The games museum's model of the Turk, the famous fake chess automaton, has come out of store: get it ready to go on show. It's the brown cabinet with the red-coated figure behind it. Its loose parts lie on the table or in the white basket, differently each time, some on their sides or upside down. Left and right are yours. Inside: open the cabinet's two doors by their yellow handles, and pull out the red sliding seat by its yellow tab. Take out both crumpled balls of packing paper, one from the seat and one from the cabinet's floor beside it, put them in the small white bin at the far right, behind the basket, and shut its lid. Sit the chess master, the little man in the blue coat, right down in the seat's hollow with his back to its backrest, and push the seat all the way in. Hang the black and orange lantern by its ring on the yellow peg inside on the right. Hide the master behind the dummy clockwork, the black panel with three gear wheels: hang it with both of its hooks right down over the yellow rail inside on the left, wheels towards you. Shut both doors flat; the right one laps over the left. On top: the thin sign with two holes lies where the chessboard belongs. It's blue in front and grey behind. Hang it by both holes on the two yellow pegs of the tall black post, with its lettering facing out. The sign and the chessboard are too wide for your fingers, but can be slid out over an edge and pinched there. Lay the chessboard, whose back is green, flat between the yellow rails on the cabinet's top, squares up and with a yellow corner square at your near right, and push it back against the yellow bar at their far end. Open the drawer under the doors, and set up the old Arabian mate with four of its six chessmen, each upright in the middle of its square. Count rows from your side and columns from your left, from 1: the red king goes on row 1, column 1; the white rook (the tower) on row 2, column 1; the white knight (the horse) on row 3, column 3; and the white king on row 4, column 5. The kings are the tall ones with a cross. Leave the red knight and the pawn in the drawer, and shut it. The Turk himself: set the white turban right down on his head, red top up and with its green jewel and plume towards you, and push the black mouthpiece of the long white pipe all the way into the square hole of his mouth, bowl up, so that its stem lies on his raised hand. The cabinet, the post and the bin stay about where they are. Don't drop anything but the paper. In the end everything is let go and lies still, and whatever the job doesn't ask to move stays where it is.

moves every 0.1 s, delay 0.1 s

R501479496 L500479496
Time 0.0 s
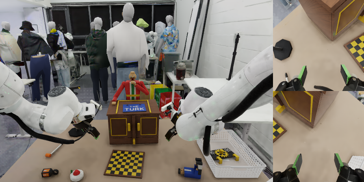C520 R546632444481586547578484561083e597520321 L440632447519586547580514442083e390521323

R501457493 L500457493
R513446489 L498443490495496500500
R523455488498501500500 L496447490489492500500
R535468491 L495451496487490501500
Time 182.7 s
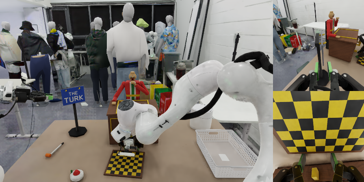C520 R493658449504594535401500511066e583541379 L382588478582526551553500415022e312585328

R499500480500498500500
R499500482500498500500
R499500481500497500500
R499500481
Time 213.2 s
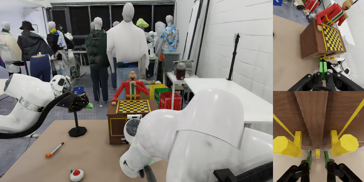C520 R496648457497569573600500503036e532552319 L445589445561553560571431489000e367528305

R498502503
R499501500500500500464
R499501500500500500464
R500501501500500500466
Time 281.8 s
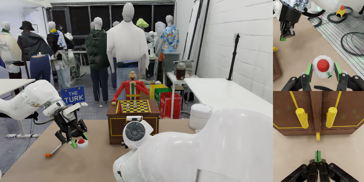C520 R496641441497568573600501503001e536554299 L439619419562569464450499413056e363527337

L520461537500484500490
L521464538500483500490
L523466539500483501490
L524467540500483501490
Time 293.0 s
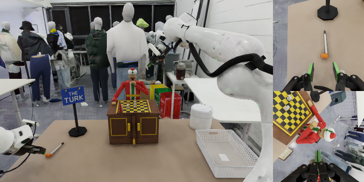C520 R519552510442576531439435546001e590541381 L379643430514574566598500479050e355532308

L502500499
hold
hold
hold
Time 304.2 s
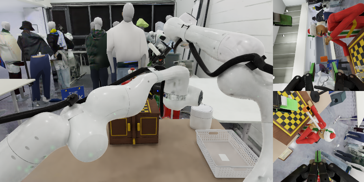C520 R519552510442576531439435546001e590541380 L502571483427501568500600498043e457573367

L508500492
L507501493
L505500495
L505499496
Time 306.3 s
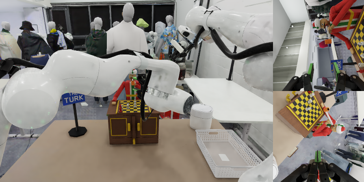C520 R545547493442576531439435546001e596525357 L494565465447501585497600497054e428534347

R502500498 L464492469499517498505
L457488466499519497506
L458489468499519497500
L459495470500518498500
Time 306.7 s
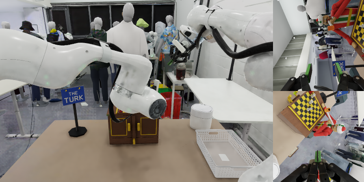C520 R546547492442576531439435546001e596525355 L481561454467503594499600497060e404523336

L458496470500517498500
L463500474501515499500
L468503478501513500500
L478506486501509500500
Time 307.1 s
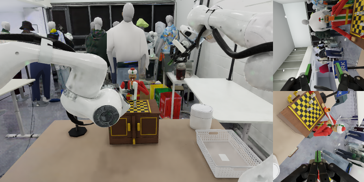C520 R546547492442576531439435546001e596525355 L465559443489502599500600498061e373523322

L484504490500507500500
L493502495500503500500
L498502498
L501502500
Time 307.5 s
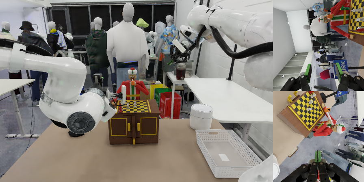C520 R546547492442576531439435546001e596525355 L460559439497502600499600498061e362527317

hold
hold
hold
hold
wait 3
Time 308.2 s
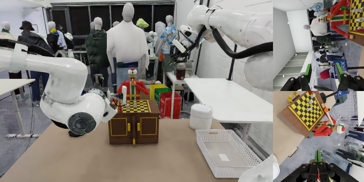C520 R546547492442576531439435546001e596525355 L460560439497502600499600498061e362527317

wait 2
R500500500499500500540
R500500500500500500540
R500500501500500500540
R500501500500500500540
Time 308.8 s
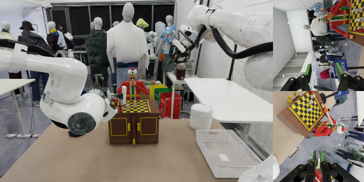C520 R546547492442576530439435546016e597525356 L460560439496502600499600498061e362527317

R500501500500500500539
R500500500500500500530
R500500500500500500521
R500500500500500500513
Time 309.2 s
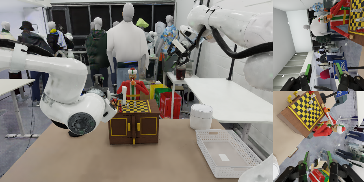C520 R546547492442576530439435546051e597525356 L460560439497502600499600498061e362527317

hold
hold
hold
hold
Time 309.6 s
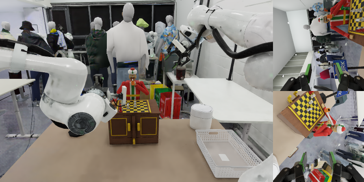C520 R546547492442576530439435546060e597525356 L460560439497502600499600498061e362527317

hold
hold
hold
hold
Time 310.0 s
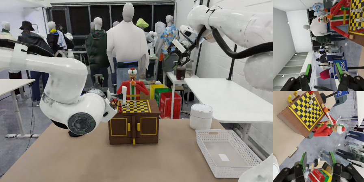C520 R546547492442576530439435546060e597525356 L460560439497502600499600498061e362527317

hold
hold
hold
hold
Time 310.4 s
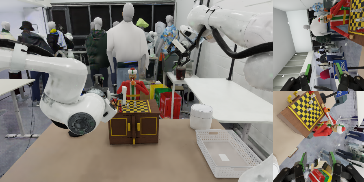C520 R546547492442576530439435546060e597525356 L460560439497502600499600498061e362527317

hold
hold
hold
hold
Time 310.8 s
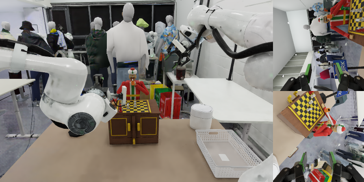C520 R546547492442576530439435546060e597525356 L460560439497502600499600498061e362527317

done
